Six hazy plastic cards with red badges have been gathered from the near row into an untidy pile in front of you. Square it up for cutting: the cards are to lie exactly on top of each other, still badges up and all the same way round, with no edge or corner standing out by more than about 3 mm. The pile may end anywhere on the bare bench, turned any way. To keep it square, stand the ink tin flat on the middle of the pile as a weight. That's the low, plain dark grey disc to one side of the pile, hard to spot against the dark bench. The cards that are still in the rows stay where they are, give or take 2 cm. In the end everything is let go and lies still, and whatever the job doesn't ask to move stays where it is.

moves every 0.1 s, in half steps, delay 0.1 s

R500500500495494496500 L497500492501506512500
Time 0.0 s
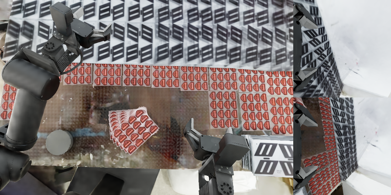C581 R556633252519560578598498478107e529624140 L467636341548530582586501450107e406629219

R499500502490486488500 L496502485501512525500
R497498505482472478500 L493500470504524551500e409470549
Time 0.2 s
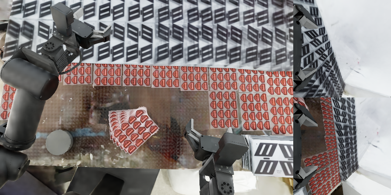C581 R556634252518562576598494482107e534624141 L467637340548535580584508446107e402628221

R495496506475460470500 L490498457507534572500e386450578
R496494507475452465500 L487490454514546580500
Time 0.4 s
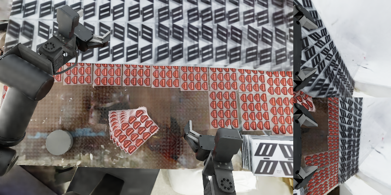C581 R554634252512567573599484498107e548621143 L465638335547546575573528437107e392624228

R505498503475452461500e692398541 L491492451516554577500
R511498501476450459500e673374543 L488496452517558575500
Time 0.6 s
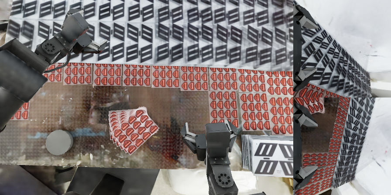C581 R552634252508573568595473517107e566612147 L464638330547556569549548427107e380615237

R504498500479446461500 L488498452518562573500
R495504496482444464500 L488498456519566570500
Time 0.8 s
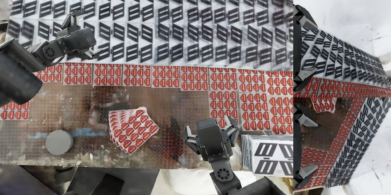C581 R552634252505577564585463538107e581598151 L464638324546565561517561423107e372603246

R493506492482444464500 L490498457519568565500
R491506487484442465500 L492500458519570561500
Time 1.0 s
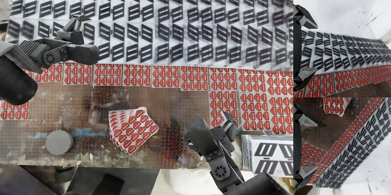C581 R551635251502581559571457556107e590584155 L463639319544572554482566427107e366592251

R486502488487440467500e534410526 L494500457518572558500
R482506482486440469500 L493502461516574554500
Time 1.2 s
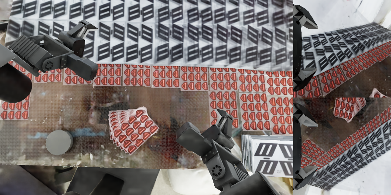C581 R550635251499583556551453572107e594575157 L463639313542578547450563441107e364585254

R477508480487440471500 L493504463516578550500
R477512475489440472500 L495502469516580544500
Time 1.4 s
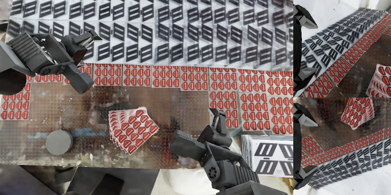C581 R547636249495586552528452583107e595571157 L463640308540583539424553463107e363580256

R477516473490440475500 L498502468514580540500
R478516472491440478500 L502502470514582536500
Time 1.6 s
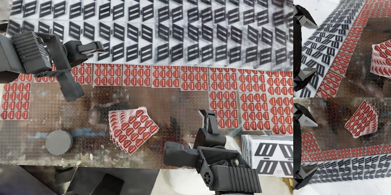C581 R544637246492588547503453588107e596568156 L463641304537588531410542491107e363578258

R479514474493440479500 L509502469513584533500
R477514473494440479500 L511504470513586529500
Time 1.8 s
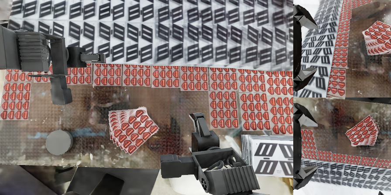C581 R541638243488590542479456587107e596566154 L463642299534591523407529522107e366577261

R476514472496438480500 L515502469513588524500
R473516469498438481500 L517504470510588521500
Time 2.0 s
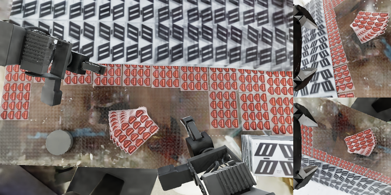C581 R537640240485591538456459580107e596566154 L463643295532594515417519552107e372577266

R473516469498438481500 L519504469509590518500
R466516465499438484500 L521504470506590514500
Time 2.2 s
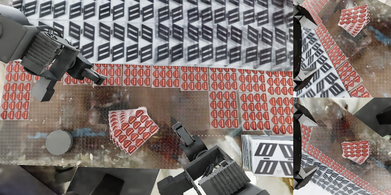C581 R534641236483593533436464567107e596566155 L465644292529595508438513577107e378577270

R462514468502436487500 L525504468506592510500
R459516465503436488500 L527504467505592504500
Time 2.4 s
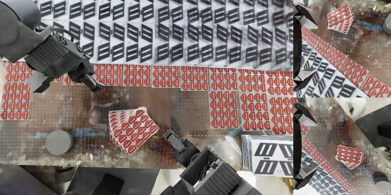C581 R530643232480593529420467550107e596567156 L466646289526596500467509594107e385578274

R459516465505436489500 L529504459504594502500
R453518459504434491500 L528508456503606499500e514418527
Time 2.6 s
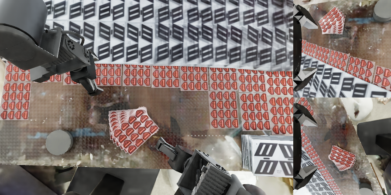C581 R526645228477594525409470528107e596569159 L469647286526596495489508599107e388577275

R451518458506434492500 L526510451503622499500e511400528
R449518455507434495500 L518512451505634498500e509406522
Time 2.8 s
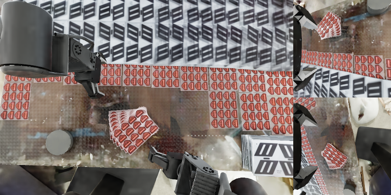C581 R521647224475594522404473504107e596572163 L474647283528595489516507598107e389571277

R446518451506434496500e489544537 L509514446504638497500e510428516
R449516455506442496500e488546534 L500518451502620496500e511456510
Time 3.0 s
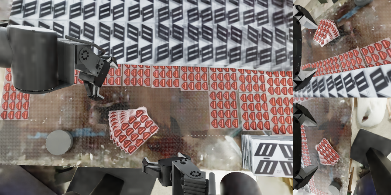C581 R516649219472595517405476480107e595576166 L477648279524595479557504582107e390565279

R449514459507450499500 L502520465501596494500
R463508471504464502500 L504514487501552494500
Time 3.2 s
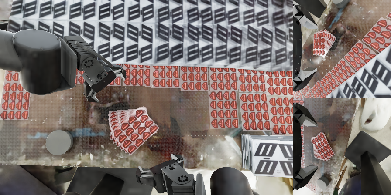C581 R512650215470594515410478462107e594579170 L477650274517594471583502555107e391563280

R477504480502478501500 L504508495500526496500
R490502493503490499500 L504504497499512497500
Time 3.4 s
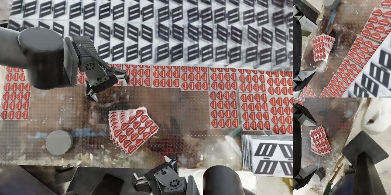C581 R509651213469594512414477455107e593581171 L478651273516594470589500546107e392563280

R495500497 L500502500
Le505492503
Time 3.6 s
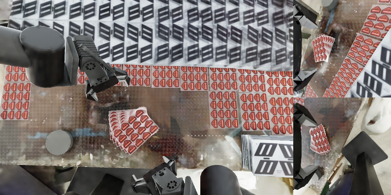C581 R509651212469594512414477454107e593582172 L478651274516594470589500545107e392562280

Le505492503
hold
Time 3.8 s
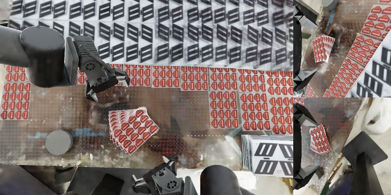C581 R509651212469594512414477454107e593582172 L478651273516594469589500545107e393562280

hold
hold
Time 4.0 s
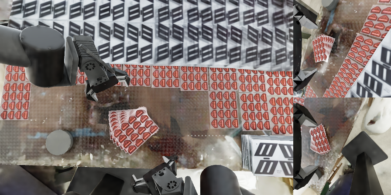C581 R509651212469594512414477454107e593582172 L478651273516594469589500545107e393562280

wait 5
R497518501496502494489 L502518501509502504489
R496538505492504485489 L504538500516504508489
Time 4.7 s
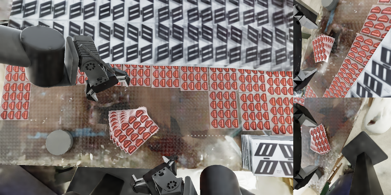C581 R509652213471595512414480454105e592583174 L478652275515595472589499546105e394562281

R488564505487506476470 L506562492524506514471
R484580505484506470476 L507580490531506518477e590500517
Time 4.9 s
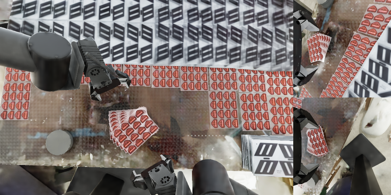C581 R509658214480598510411486457091e588589180 L479658276510598482589499545091e400562282

R481586502480506468464 L507586481531510518465e608500515
R483586503483506467476 L504582491533512519476
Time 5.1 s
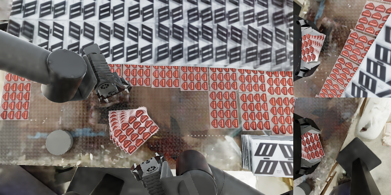C581 R507667215493600504409495459069e582596187 L480667274504600493590499543070e410563283

R488576501489502481486 L504572493519506511485
R491566496495500497500 L500568487e554518495
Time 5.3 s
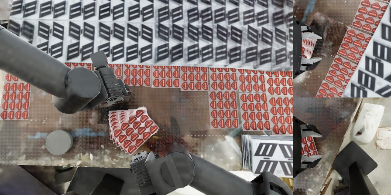C581 R506674215500600500408500460055e577600191 L481674274500600501592500540056e418565283

R501546498 L496548494e538500499
R501528494 L497526501
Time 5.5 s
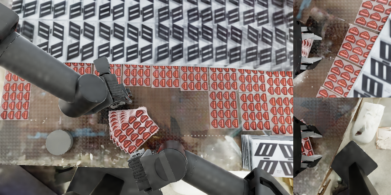C581 R506679215500600499408500460055e576602192 L480680273499600501591500540056e422567283

R501514498 L500510504
R501506498 L498506499
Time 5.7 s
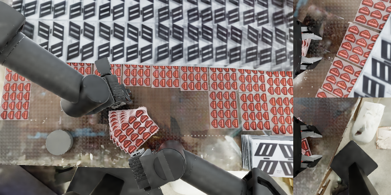C581 R506681215500600499408500460055e575603191 L480681274499600501592500540055e423566283

hold
hold
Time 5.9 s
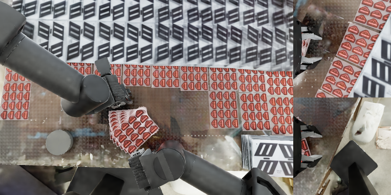C581 R506681215500600499408500460055e575603191 L480681273499600501592500540055e423567283

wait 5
R501508498 L500506500
R500514500 L500514500
R500516500 L500518500
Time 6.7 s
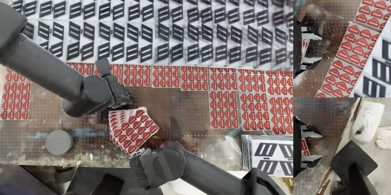C581 R506683215500600499408500461055e575603191 L480682274499600502592500540055e423568283

R500516500 L499518497e516496499
R501512498 L499512497e518490500
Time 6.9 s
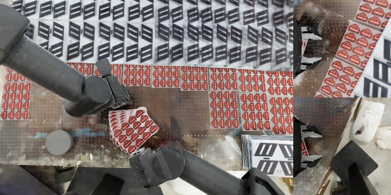C581 R506684215500600499408500461055e575603191 L480685273499600501591500541055e425568283

R501508498 L500504504
R501508498 L500504504
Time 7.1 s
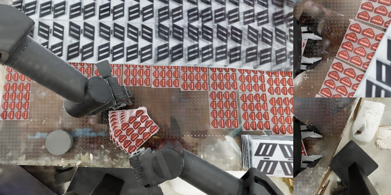C581 R506685215500600499408500461055e574604191 L480685273499600501592500540055e426568282

R501508498 L499506502
R500504500 L497506501
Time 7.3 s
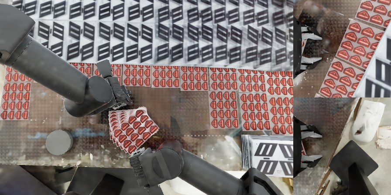C581 R506685215500600499408499461055e574604191 L481685273499600501592500540055e426568282

R500500500 L500500500
hold
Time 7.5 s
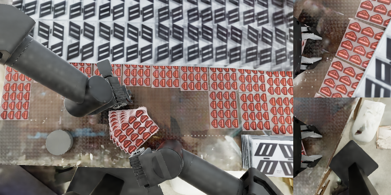C581 R505685215500600499408499460055e574604191 L481685273499600502592500540056e426568282

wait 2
R500502500
R500504500
R500504500
R502504501
R503504499
R503504499
R503504499
R502504501
R502504501
R503504499
R502500501 L499498497
R501494503 L499494497
R496496513 L504496487
R489498526 L511498478
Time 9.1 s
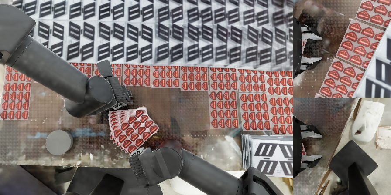C581 R505685215500600498408499461055e573604192 L481685273499600502591501541055e427568282

R487500531 L516500468
R487498536 L514500462
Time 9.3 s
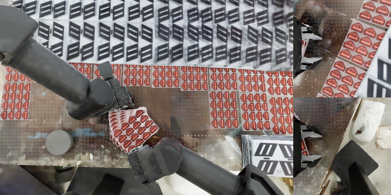C581 R504685218500600498408499461055e572604194 L482685270499600502591500541055e428568282

R488498534 L511500463
R491498531 L511500468
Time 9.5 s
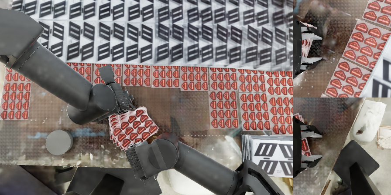C581 R502685221500600498408500461055e571605197 L483685267499600502591500540055e430569281

R492498525 L509498473
R492498521 L509498478
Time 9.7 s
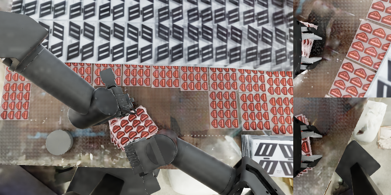C581 R502685223500600498408500460055e569605198 L484685265499600502591500540055e431570281

R494498517 L507498481
R495498515 L506500483
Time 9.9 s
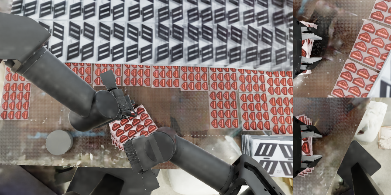C581 R501685225500600498408500460055e569605199 L485685263499600502591500540055e432571281

R497498512 L503500488
R496498513 L505498489
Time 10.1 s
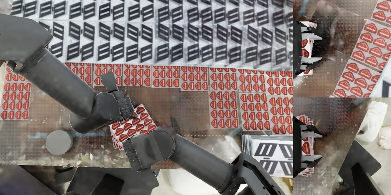C581 R501685226500600499408500460055e568605200 L485685262499600502592500540055e432571281

R495498515 L507498486
R495498515 L508498484
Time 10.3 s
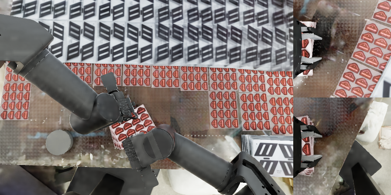C581 R500685227500600498408500460055e568605201 L485685262499600502591500540055e433571280

R497498510 L503500488e494510499
R499498506 L503498490e491508500
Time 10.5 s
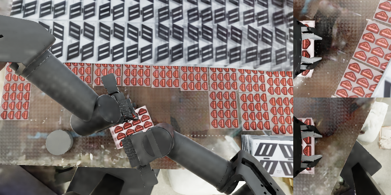C581 R500685227500600498408500460055e567605201 L486685261499600503592500540055e433572280

R499498506 L501500489
R499498506 L503498490
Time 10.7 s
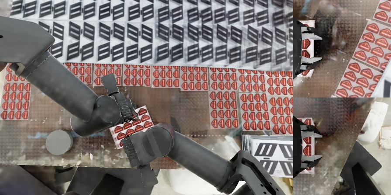C581 R500685227500600498408500460055e567605201 L485685261499600503591500541055e432573280

R499498506 L503498490
R499498506 L503498490
R499498506 L502500492
R499498506 L502500492
R501498503 L500498496
R503498499 L498498499
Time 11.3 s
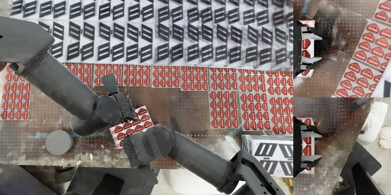C581 R500685227500600498408499460055e567605201 L485685261499600502591500541055e432573280

R504496495 L497498505
R504496493 L495496511
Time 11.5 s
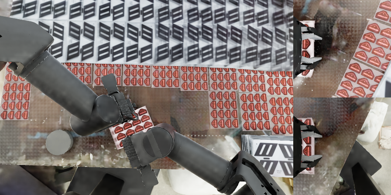C581 R501685226500600498408500460055e568605201 L485685261499600501592500540055e431572280

R504498491 L494496517
R504498491 L494496517
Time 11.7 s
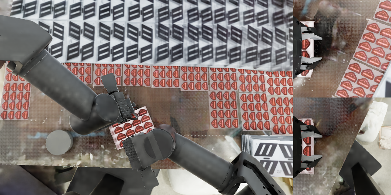C581 R501685226500600499408500460055e568605200 L485685262499600501592501540055e431572281

R523492485501488498505 L475492523501488498505
R542486478501474498505 L458486531501474498505
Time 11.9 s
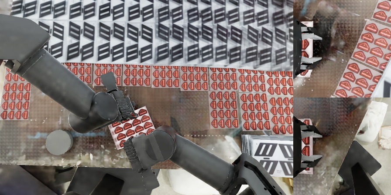C581 R503685224501600498410500457056e570604199 L483684263500600501591500542056e428571281

R559488493500456500511 L440488517500454500511
R567492508502442501509 L435492501500440500509
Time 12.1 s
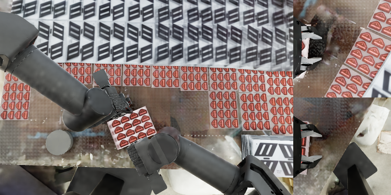C581 R508684221500600498417499444062e572601200 L478683266500600502583499556062e422573282

R572494531503436499512 L432500475497436501512
R567496540501436498508 L434504461498434499508
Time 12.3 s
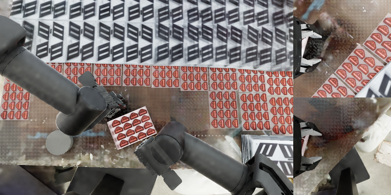C581 R516684223500600498433499425069e574597202 L470682265499600502567499574069e414579280

R554496558503436499508 L444506441498434499509
R545496562503434499505e514396571 L452508430496432500506e436618426
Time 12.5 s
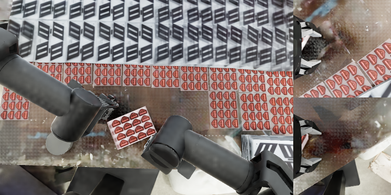C581 R521684228501600498450499414074e575592206 L464682261499600504548497588074e407589275

R535496573503426499505e502376588 L468512415492432498506e459598429
R540494582504424495500e486378582 L477510420496430498500
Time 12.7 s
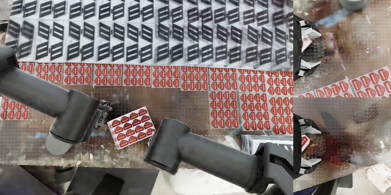C581 R523685235499600499473498404077e575582213 L462683253499600501529499596078e403598270

R524494579503430495500 L487508418497422501500e468560442
R509498576503432495500 L495506406496410503500e462548446
